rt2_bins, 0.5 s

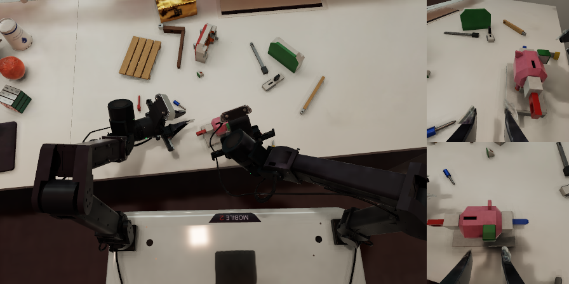R 262 -7 110, 68 24 -70, 33 -94 1, 27. L 324 136 77, 38 -86 -33, -91 -42 4, 29. Camera -36 55 902, 33 0 -95, -3 -100 -1

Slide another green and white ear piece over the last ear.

0 128 128 128 128 128 128 173 172 138 124 144 135 148 166
